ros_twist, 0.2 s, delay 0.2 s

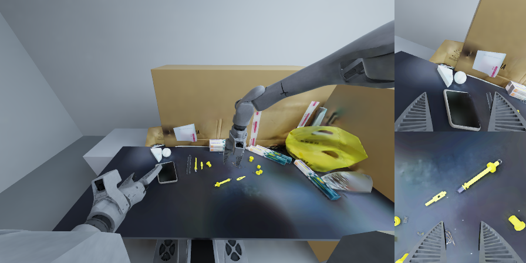R 336 -177 61, -1 0 -100, 20 98 -1, 65. L 208 245 152, 92 -4 -39, 11 -93 34, 119. Base. Camera -116 23 578, 83 0 -55, 0 -100 1

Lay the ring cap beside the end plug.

right_twist: {linear: {x: -0.028, y: -0.172, z: -0.002}, angular: {x: -0.02, y: 0.00, z: -1.05}}
right_gripper: {position: 0.066}
left_twist: {linear: {x: 0.000, y: 0.000, z: 0.000}, angular: {x: 0.00, y: 0.00, z: 0.00}}
left_gripper: {position: 0.119}
cmd_vel: {linear: {x: 0.000, y: 0.000}, angular: {z: 0.00}}
